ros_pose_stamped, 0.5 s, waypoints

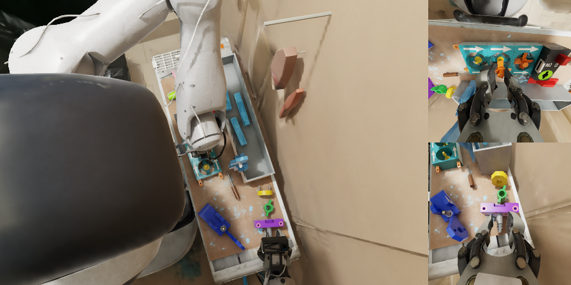R 361 -194 55, 17 80 -57, 98 -19 2, 29. L 214 118 74, -7 -1 -100, -12 99 0, 13. Camera 216 -62 1056, 5 18 -98, 97 -25 0
right_pose: {position: {x: 0.3606, y: -0.1939, z: 0.0547}, orientation: {x: -0.683, y: -0.566, z: -0.361, w: 0.288}}
right_gripper: {position: 0.0292}
left_pose: {position: {x: 0.2144, y: 0.1182, z: 0.0738}, orientation: {x: 0.058, y: -0.998, z: 0.002, w: 0.036}}
left_gripper: {position: 0.0131}

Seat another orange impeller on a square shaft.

right_pose: {position: {x: 0.3606, y: -0.1938, z: 0.0547}, orientation: {x: -0.684, y: -0.565, z: -0.361, w: 0.288}}
right_gripper: {position: 0.0305}
left_pose: {position: {x: 0.2133, y: 0.1193, z: 0.0621}, orientation: {x: 0.059, y: -0.998, z: 0.000, w: 0.037}}
left_gripper: {position: 0.0000}
